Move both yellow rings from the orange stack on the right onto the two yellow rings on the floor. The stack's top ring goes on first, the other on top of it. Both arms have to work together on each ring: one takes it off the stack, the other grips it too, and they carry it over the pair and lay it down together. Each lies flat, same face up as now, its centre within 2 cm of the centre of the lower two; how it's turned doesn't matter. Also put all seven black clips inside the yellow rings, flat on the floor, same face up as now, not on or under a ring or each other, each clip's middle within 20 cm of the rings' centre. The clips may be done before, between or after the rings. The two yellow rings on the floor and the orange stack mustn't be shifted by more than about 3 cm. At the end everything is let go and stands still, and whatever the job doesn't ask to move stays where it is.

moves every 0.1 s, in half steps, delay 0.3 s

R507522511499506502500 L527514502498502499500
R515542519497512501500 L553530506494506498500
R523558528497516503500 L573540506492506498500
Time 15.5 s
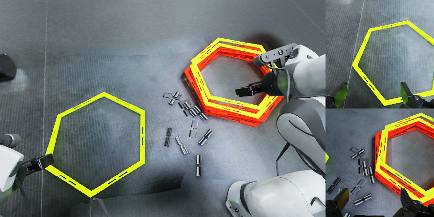C563 R575635343482587546593500537088e613590197 L403636278480588544594504535089e474590144

R525560533494526505500 L590544507492506498500
R527554534494532506500 L597544505493506496500
R524544531494536506500 L594542502495506496500
R523540528492538506500 L594542500495506496500
R519538527492540506500 L595544498493506496500
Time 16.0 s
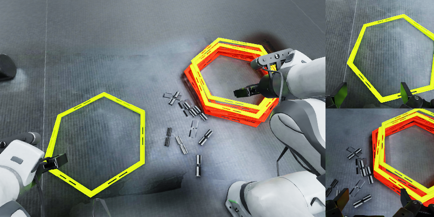C563 R578643346484588545596503528088e611587198 L413643280482590540595506530089e473590143

R517536526492540506500 L593542498494506494500
R517538526492542506500 L595542498494504494500
R515540526493542508500 L594544500493504496500
R515540526493540508500 L592542500493504496500
R515540526493540508500 L592544502493506496500
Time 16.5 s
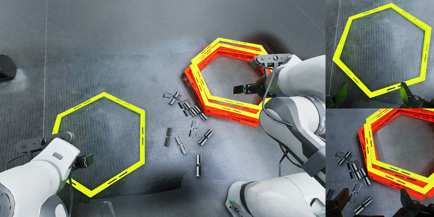C563 R581650350491590543600507506088e605582203 L429652281485592536597506524089e469591141

R515540526493542508500 L593546504491506495500
R514538528493540508500 L590546507491504495500
R514540528491540508500 L591548512491504495500
R514540528491542508500 L592548514493504496500
R512536529491540508500 L589548515494506494500
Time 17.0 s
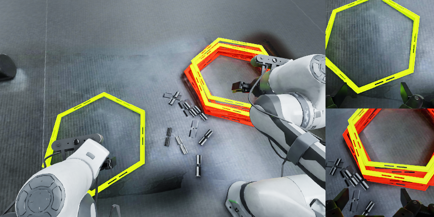C563 R584657353497591541598511483088e598576209 L445660281487594532598507519089e465589141

R511534531493540510500 L592548514494506494500
R513534533493540510500 L594548515492506493500
R513532533493540510500 L592546514491504495500
R513534533491540510500 L596546515491504495500
R511534533491542510500 L600544517491504495500
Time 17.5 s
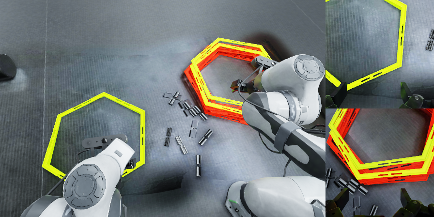C563 R587665355502593536591514460088e592571217 L459669282490596527599507514089e461583147

R510534535493540508500 L597542518491506495500
R510536535493540508500 L600544517492506493500
R510536535493542510500 L602546517490506493500
R510536535493540510500 L600544517490504493500e518456590
R510536535493540510500 L602546515490504493500e521458595
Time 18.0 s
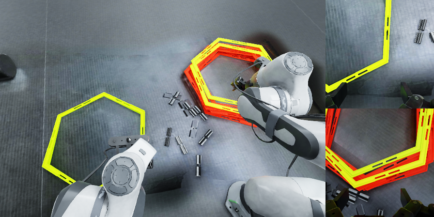C563 R590672358506595531578515440088e588567227 L474678284491597523599507508089e460575157

R510538535491540510500 L603546518489504494500
R508536534491540510500 L597544518489504494500
R508538536493540510500 L596546520489504494500
R510538537493542510500 L596546522489504494500
R510538535493540510500 L594546521489504494500
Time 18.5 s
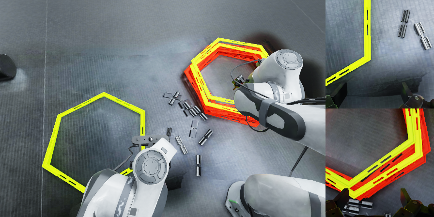C563 R592679361508597524562514423088e586564238 L490686285493598518600506502089e462569171

R510538535493540510500 L593546523491504495500
R510538535493540508500 L595546524491504495500
R510538535493540508500 L593546523491504495500
R511540533491540508500 L596546522489506494500
R511540533491540508500 L598548522489506494500
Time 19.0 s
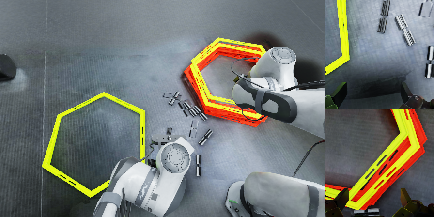C563 R595686364507598517541513410088e587562250 L506695286496599512600504498089e464565189

R513540533492538506500 L598546522489504494500
R513540531492538506500 L602548522488504492500
R513542531492540506500 L605548520488504492500
R514540529492538506500 L603548520487504489500
R514542529492538506500 L602554517488502492500
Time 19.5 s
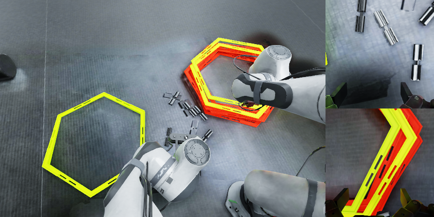C563 R596693367506599511518510402088e589562261 L520703288495600508600505492089e463565212

R514542529492540506500 L596560513487502494500
R512542529492538506500 L589562511488502498500
R512546529492538506500 L576566511492502500500
R511548526492534506500 L561566513
R511546524492532504500 L548560515
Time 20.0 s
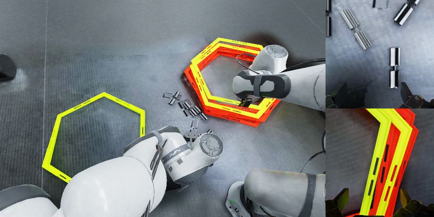C563 R598700370503600505494505400088e593564272 L536713289500600502599500488089e460572236

R512534523495524503500 L535544515
R512534521497516501500 L524532516
R510530520498508499500 L516524516
R510530516 L510520514
R510528516 L508516513
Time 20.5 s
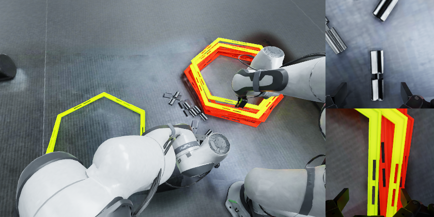C563 R599708372500600500478500402088e596566281 L544724289501600498599499487089e463580249

R508526515 L511514512
R508518515 L511508512
R508516513 L511508512
R507516513 L511510512
R507518513 L511512512
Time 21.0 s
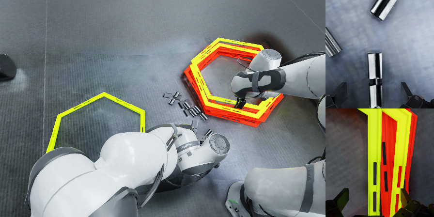C563 R599713372499600499477499403088e598568285 L544727290499600498599500487089e465583252

R507514513 L511510512
R505510512 L509506511
R505504512 L509502511
R505502512 L509500511
R505500512 L509498511
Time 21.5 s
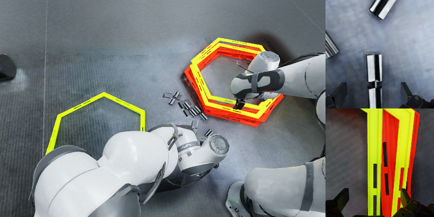C563 R600715372499600499477499403088e599569287 L544729290499600498599500487089e466584253

R505500510 L509498511
R505500510 L509498511
R505500510 L509498511
R505500510 L510498509
R505500510 L507498504
R503500509 L503500503
R502502507
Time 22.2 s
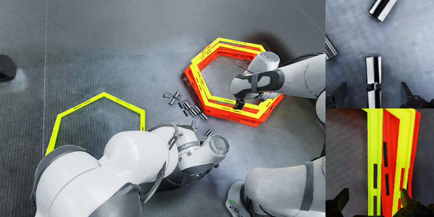C563 R600715373500600499477499403088e599569288 L545729291500600500599500487089e466584253

R501502504
hold
hold
hold
hold
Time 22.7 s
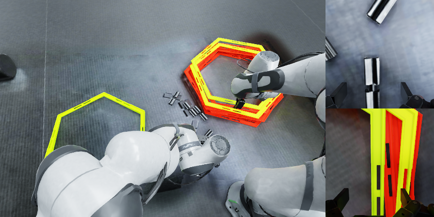C563 R600715374500600500476500403088e599569288 L545729291500600500599500487089e466584253

R495500494500502500460 L500498500500500500460
R495500488500502500460 L500498500500500500460
R495500488500502500460 L500498500500500500460
R497500489500502500460 L500498500500500500460
R498502487500500500460 L501498498500500500460
R500502487500500500460 L501498498500500500460
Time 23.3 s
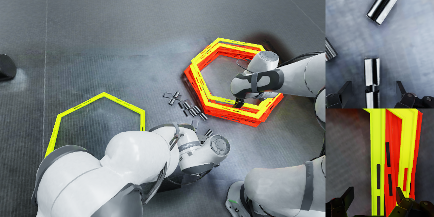C563 R600716374500600500475500403064e599569288 L545729291500600500599500488067e466584253

R500502487500500500460 L501500498500500500460
R499502489502500501466 L501500498500500500464
R501500490502500501476 L501500498500500500474
R500500492502500501477 L501500498500500500476
R500494492502500501477 L498474499500500500476
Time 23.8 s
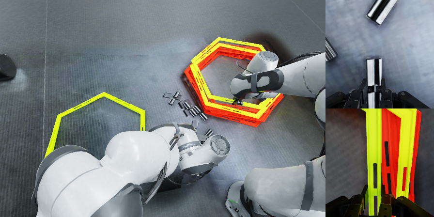C563 R600716374500600500475500403024e599569288 L545729291500600500599500488025e466584253

R500488492 L496450499500500500476
R500478492 L474430504
R500470492 L445418510
R501462490 L416412514
R501462490 L419434504498502506490
R498458487500490500490 L406456500498504508490
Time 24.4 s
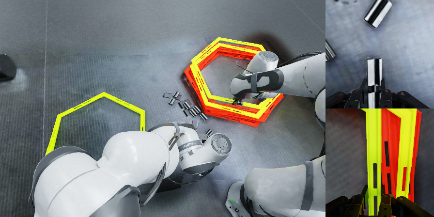C563 R600716374500600500475500403024e599569288 L547724293503600501599498489025e464582251

R497454484499482502490 L399474495498504508490
R495450484497472501490 L390484497498506506490
R493454483499476502490 L404486497498504506490
R489454482499472502490 L403486501
R483454482499470504490 L403486503499504502490
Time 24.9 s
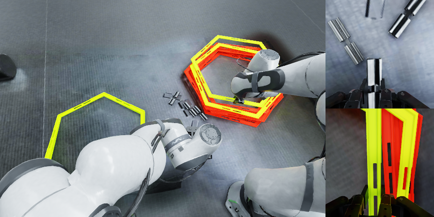C563 R600712374501600501481501402024e598568286 L533717297501600501599499489025e458576244

R481454479499464504490 L398486506
R484458478499470504490 L411486503
R482460478499470504490 L409486503500506500490
R478460476499468504490 L407488502500506500490
R475460473497464503490 L400488504500506500490
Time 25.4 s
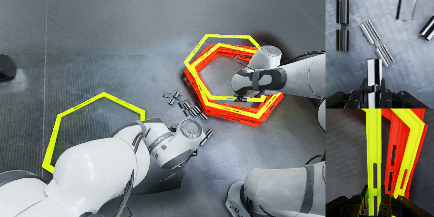C563 R599708375502600501497501400024e597567283 L517717301500600500599500488025e454573240

R477464474499470504490 L413488502
R475466473499470504490 L411488503
R474468471499468504490 L409488503
R470470470499466504490 L402488505501506503490
R474472471499472504490 L415490503501506503490
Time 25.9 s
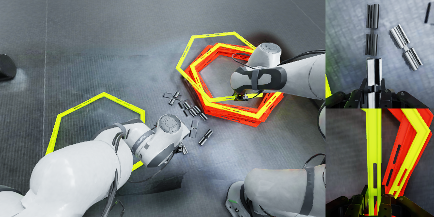C563 R597704374502600501515501401024e595566280 L503716305501600500599499487025e450570236

R472474470499470504490 L411490503
R472474468499468504490 L408492505
R470476468499464504490 L400492506
R474476471499470504490 L415492503
R472478470499470504490 L413492504
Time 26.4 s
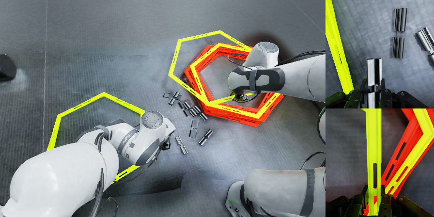C563 R593703373502600501532500405024e594565278 L489716308501600500599499486025e447569234

R472478470497468503490 L411492503499506502490
R470480470497466503490 L401490507499506502490
R474480471499472504490 L417490503
R474482471499470504490 L415490503
R472482468499468504490 L415490505
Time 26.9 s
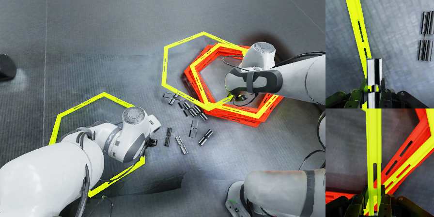C563 R588702371502600501549500413024e592565276 L473716312500600500599500485025e444569232

R470482470499464504490 L407490511
R474482471499470504490 L422490509500504500490
R474484471499470504490 L421490511
R474484471499468504490 L419492510499506497490
R472484470499466504490 L412492514499506497490
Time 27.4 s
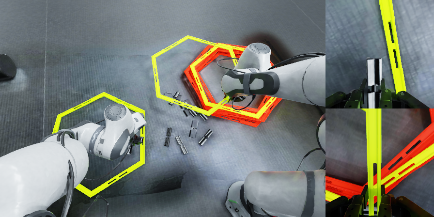C563 R584702370502600501564499423024e591564275 L457716315499600501599501484025e441569232

R475484471499472504490 L426494510497506497490
R475484471499470504490 L425498512497504497490
R475484471499468504490 L425500512495506496490
R472486470499464504490 L416502514495506496490
R475486473501472504490 L430504509495506496490
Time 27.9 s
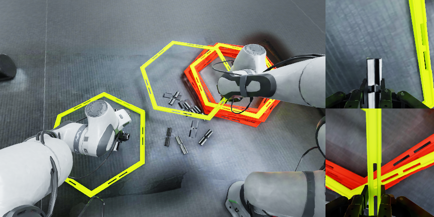C563 R580702369502600500576499435024e590564274 L442715319498600502599502483025e437569232

R475486473501470504490 L426504510493506496490
R475486473501468504490 L424504510492506498490
R473486473501464504490 L414504513492506498490
R476486476501472504490 L427504511494506498490
R474486475501470504490 L423506511494506498490
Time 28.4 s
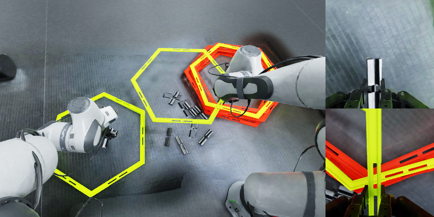C563 R576703367502600500586499450024e590564274 L429714323499600503598501483025e432571233

R474488475501468504490 L421508511492508498490
R472488475501464504490 L412506514492508498490
R478488476501472504490 L427506511493508496490
R476490478501470504490 L430522509495506496490
R476490478501468504490 L439536508495506496490
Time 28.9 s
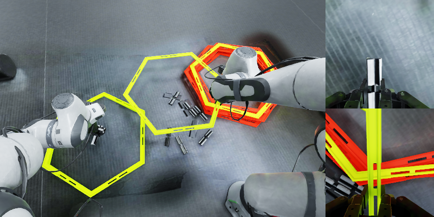C563 R572703365501600499594498467024e589564274 L414715327498600503598502482025e426573235

R476490478503468505490 L443544507495506496490
R477492478503472505490 L451544508495506496490
R477494478503472505490 L467544506495506496490
R479496479503470505490 L480540504497506497490
R479496481501472504490 L491536501497506497490
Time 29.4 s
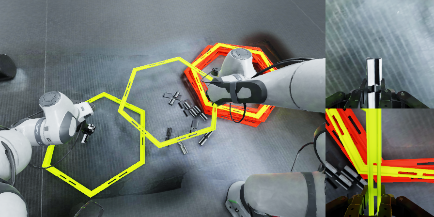C563 R568703364501600499599498483024e588564273 L402719329499600502598502481025e420577238

R483496482501474504490 L496530501
R484496484501478504490 L496526501
R488496486503484505490 L497518501
R490500486503486505490 L498518499
R492506487501488504490 L498518499
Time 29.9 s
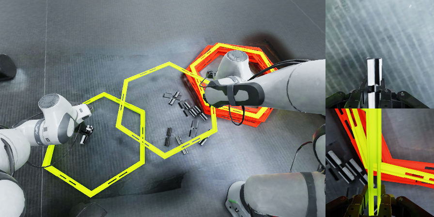C563 R564704362501600499600499498024e588564273 L399725330500600501598500480025e416581242

R492510487501488504490 L499520497
R493508489501490504490 L499516497
R494506492501492504490 L499512497
R496502492501494503490 L499508497
R496500492501494503490 L499504497
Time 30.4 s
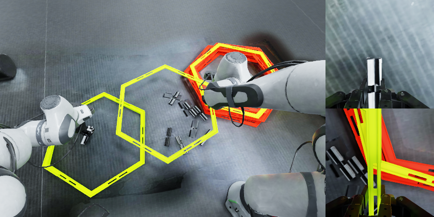C563 R563705361501600500600499503024e587564273 L399728330500600501598500479025e415583243

R496498492501494503490
R498498493501494503490
R498498493501494503490
R498498493
R498498493
R498498493
R498498493
R500496494
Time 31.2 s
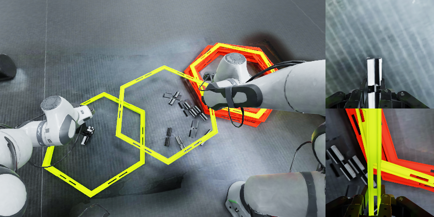C563 R563706361501600500600499504024e587564274 L399729330500600500598500479025e414584244

R501496496
R504494499
R504492499
R504492499
R504492499
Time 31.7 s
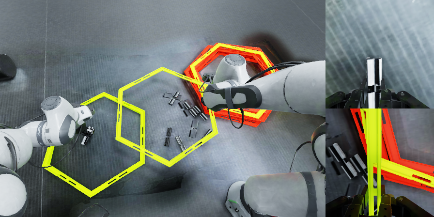C563 R562707361500600500600500507024e587564274 L399729330500600500598500479025e414584244

R504492499
R504492499
R504494499
R503494497
R503496497
R501498496
hold
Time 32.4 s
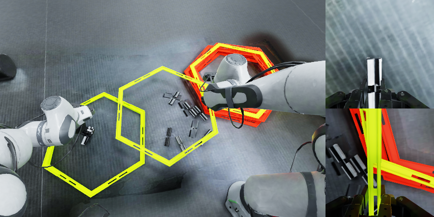C563 R563706361500600500600500506024e587564273 L399729330500600500598500479025e414584244

hold
hold
L500494500500500500540
L500488500500500500540
L500464500500498500540
L502442501500498500540
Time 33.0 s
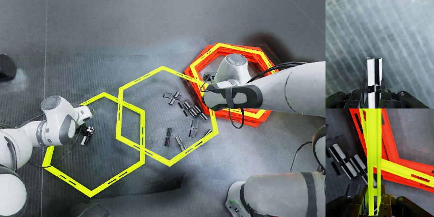C563 R563706361500600500600500506024e587564273 L399729329500600500598500479025e415583243

L510402501500492500540
L518366502500488500536
L543354509500484500526
L564354518502484501517
L581388523502484501507
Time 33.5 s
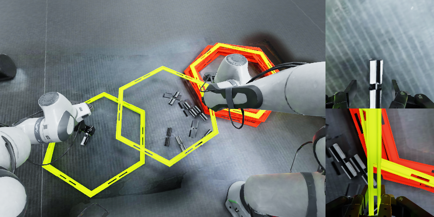C563 R563706361500600500600500506024e587564273 L399721332500600499598499481072e418581241

L588422526499482502500
L588452526500482500500
L589472530498482499500
L588482534499480497500
L587486538501480498500
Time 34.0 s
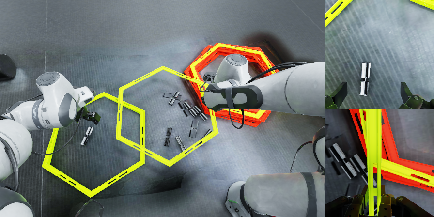C563 R563706361500600500600500506024e587564273 L412701338499600500599501488088e427574236

L589492545501480498500
L590498547501482498500
L588504548499482497500
L579514548499484497500
L566522544500484500500
